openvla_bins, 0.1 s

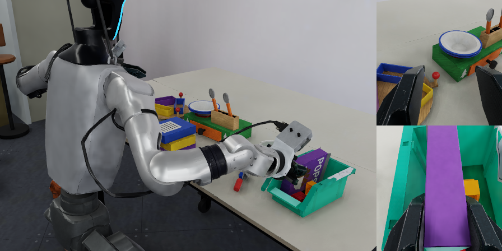R 242 94 898, 66 20 72, 58 47 -66, 24. L -143 -162 1265, 97 18 15, 8 33 -94, 41. Camera 526, 0 -92 -40

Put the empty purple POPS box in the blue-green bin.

128 127 128 128 128 128 0 128 128 128 128 128 128 132
